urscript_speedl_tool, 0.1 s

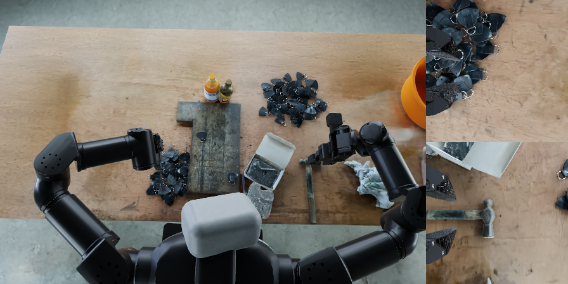R 437 1141 317, 0 100 -1, 100 0 -3, 43. L -214 1198 341, 2 100 0, -11 0 99, 36. Camera 1271, 1 94 34, 100 -1 0

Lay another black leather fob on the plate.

speedl(in_tool([0.000, 0.000, 0.000, 0.00, 0.00, 0.00]), a=5) # right
rq_move(134) # right
speedl(in_tool([0.049, 0.019, 0.116, -0.01, -0.02, 0.05]), a=5) # left
rq_move(158) # left
